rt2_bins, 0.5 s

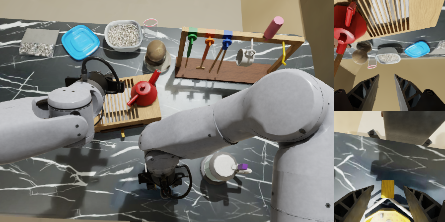R 171 -23 46, -37 -6 -93, -16 99 0, 47. L 472 159 231, 72 -4 -70, 5 100 -1, 25. Camera 164 3 854, 30 -3 -95, 3 -100 4

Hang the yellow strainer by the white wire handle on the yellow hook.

0 128 128 126 128 127 128 228 128 128 128 128 128 128 178
